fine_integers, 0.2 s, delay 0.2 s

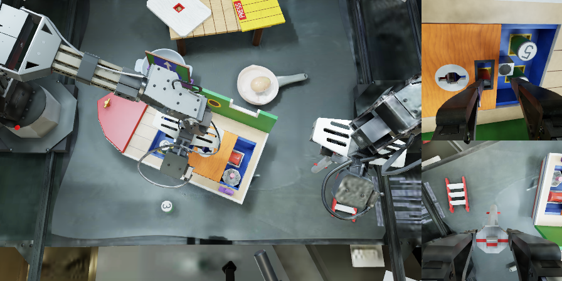R -154 -231 218, -1 0 -100, 33 94 -1, 38. L -71 74 76, 5 16 -99, 29 94 17, 33. Camera -313 20 825, 30 -1 -95, 0 -100 1
-15369,-23122,21838,-5200,-30859,102,3771,-7133,7364,7630,4631,30659,2545,3300

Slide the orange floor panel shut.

-15348,-23130,21832,-5202,-30854,89,2670,-8039,5798,7518,4582,30689,2505,3246
